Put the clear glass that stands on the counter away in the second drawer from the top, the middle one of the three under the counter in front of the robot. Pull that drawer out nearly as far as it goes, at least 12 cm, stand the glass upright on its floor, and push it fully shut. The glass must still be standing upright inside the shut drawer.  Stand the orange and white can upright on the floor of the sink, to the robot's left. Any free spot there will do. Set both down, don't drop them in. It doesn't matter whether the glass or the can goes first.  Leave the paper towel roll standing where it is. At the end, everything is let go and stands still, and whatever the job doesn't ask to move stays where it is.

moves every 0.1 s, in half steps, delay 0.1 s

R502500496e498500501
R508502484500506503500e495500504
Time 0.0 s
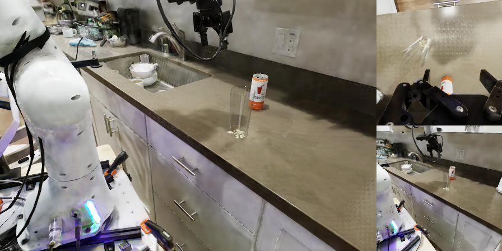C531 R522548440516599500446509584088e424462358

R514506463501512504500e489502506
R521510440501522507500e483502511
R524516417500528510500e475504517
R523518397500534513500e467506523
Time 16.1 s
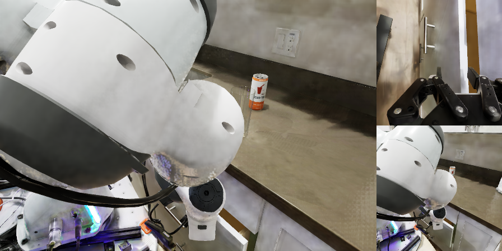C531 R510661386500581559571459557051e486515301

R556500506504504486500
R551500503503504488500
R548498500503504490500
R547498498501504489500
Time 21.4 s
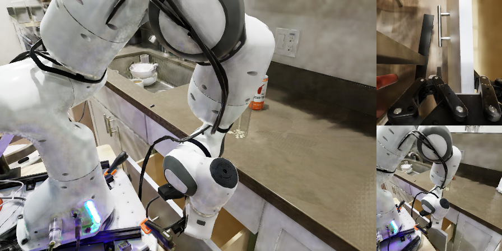C531 R497671373473592529579504561051e504503340

R486488496
R496492501
R502496503
R507500502
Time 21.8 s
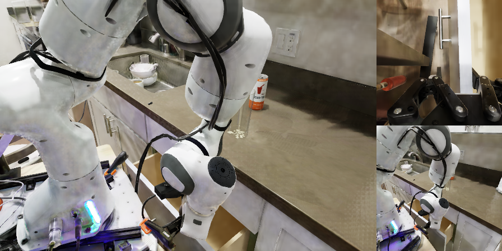C531 R494670372471592528579507561051e503501342

R510502503
R510502503
R510502503
R510504503
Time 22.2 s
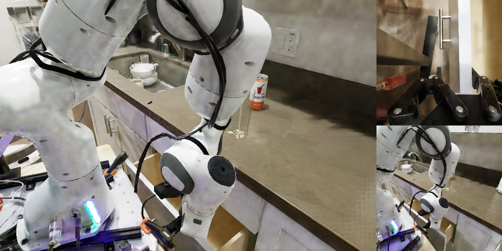C531 R494669372471592527579506561051e503501342

R508504504
R508504504
R508504504
R514482502500500497500
R519462498499500496500
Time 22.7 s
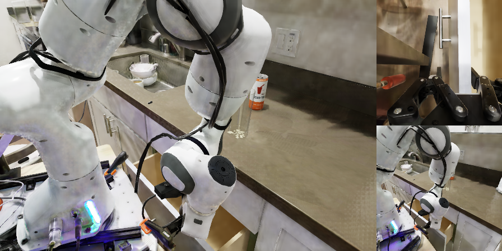C531 R494669372472592527578506562051e503500342

R525430496497498492500
R526402494495496491500
R522372493493486488507
R518350494490478485507
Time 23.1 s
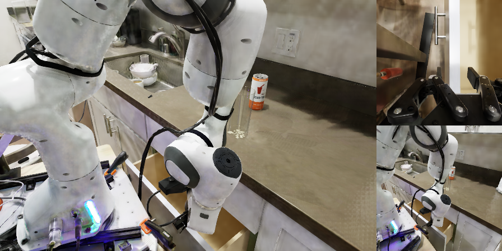C531 R500662371475593527578503563051e497492345

R515334493488472482512
R511324491487466480506
R507322487487462480512
R505322481484464480507
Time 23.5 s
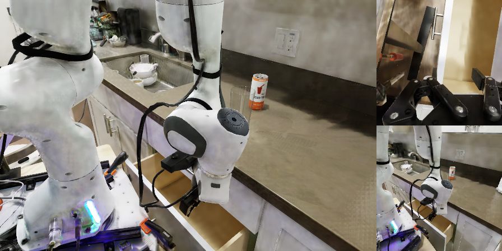C531 R506641372480595522567497574065e477474356

R504326476484464480514
R506328475483464478509
R507332479483464478512
R509336483484460477505
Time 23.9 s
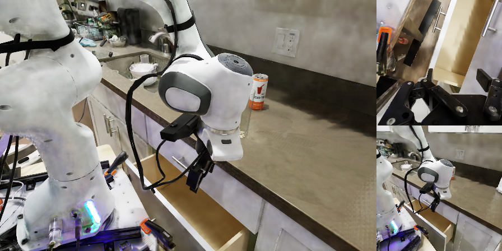C531 R510616372485598515552494585079e444463365

R513340487484458477507
R517344492485456478500
R524346501485456481500
R530346509488454484500
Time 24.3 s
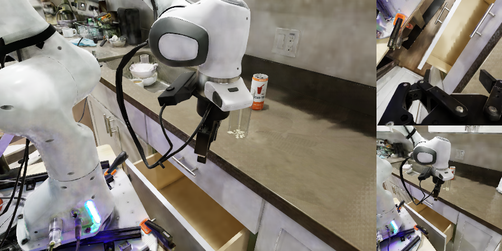C531 R513593374493599509532493595087e415465371

R539352523489454486500
R546358532490452487500
R550390544491458492500
R553420550491464495500
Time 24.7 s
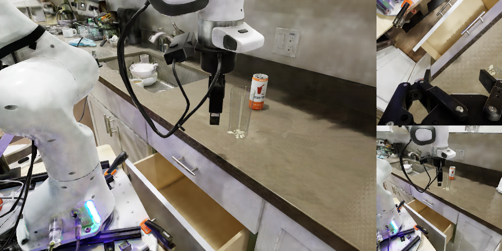C531 R518570380500600506508494600087e402470372

R555446553490470497500
R546472535492478499500
R551492541490482500500
R554504549493484501500
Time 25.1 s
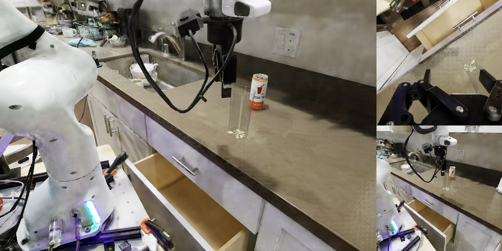C531 R523560390503600505492496600087e403469370

R561510564492484499500
R558512551493488498500
R565518556493490498500
R569524561495492497500
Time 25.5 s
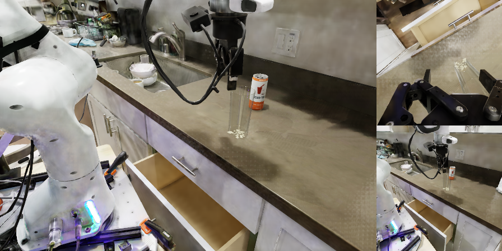C531 R526560399503600504484497599087e409467371

R573528570493492495500
R566526557495496497500
R565524553495498497500
R562522546496498495500
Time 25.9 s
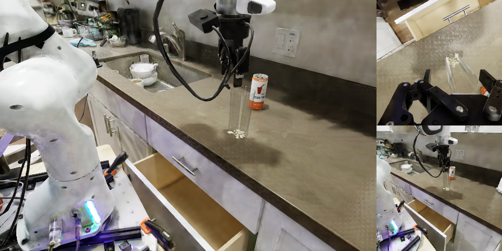C531 R531562409503600503477498597087e417464372

R561520541496500495500
R557520536496500495500
R552518530496502495500
R549516523496502495500
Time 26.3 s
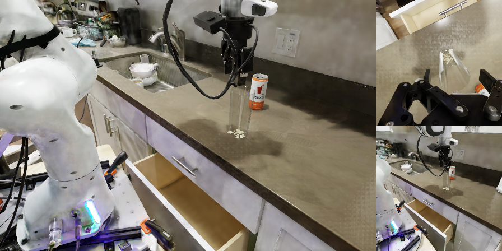C531 R534564415503600503474498597087e424463372

R546514517496504495500
R547512514497504492500
R546512512497504492500
R544514514497504492500
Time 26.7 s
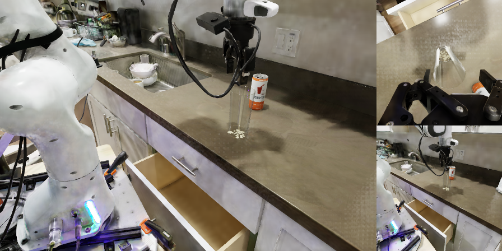C531 R536565419503600503472498596087e428463372

R542514515498504494500
R540512509498504494500
R538512503496506495500
R537510499496506495500
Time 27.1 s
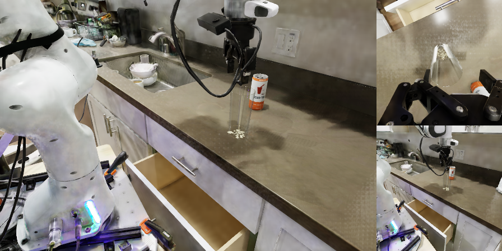C531 R537565421503600503471498596087e430463372

R534510498496506495500
R534510498498506494500
R533508497498506494500
R527508499499504496500
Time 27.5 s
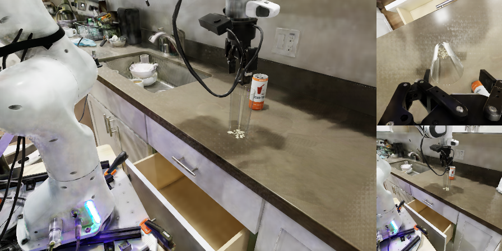C531 R539566421504600502472499596087e431463372

R518506501
R511504501
hold
hold
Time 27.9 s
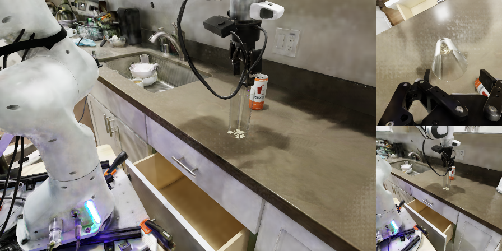C531 R542567421505600502474500596087e434462372

R497498500
R496498498
R496498498
R496498498
R496498498
R496498498
R496498498
R496498498
R496498498
R496500498
R495502497
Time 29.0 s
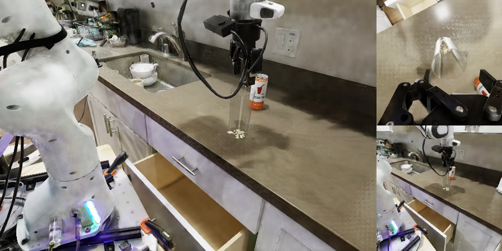C531 R543566421506600502474500596087e434462372

R495502497
R495504497
R496502498
hold
R495508494
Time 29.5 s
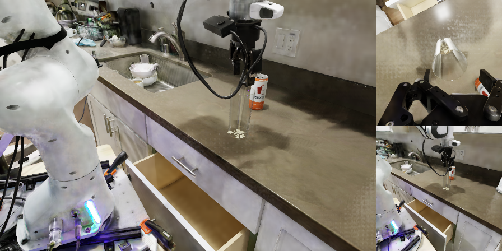C531 R542566421506600502474500596087e434462372

R492518486
R496532488
R502542493
R510548500
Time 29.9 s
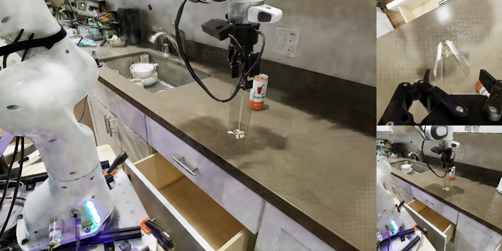C531 R541569419505600501474501597087e434463372

R515554503
R518552506
R519550505
R518536506
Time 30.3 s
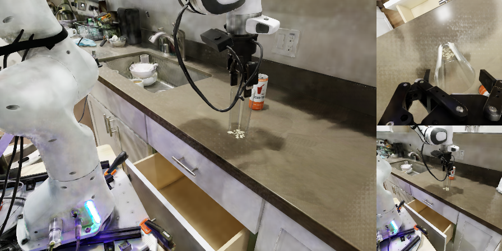C531 R541575419506600501474500596087e436462372

R518522506
R515512506
R515508506
R515506506
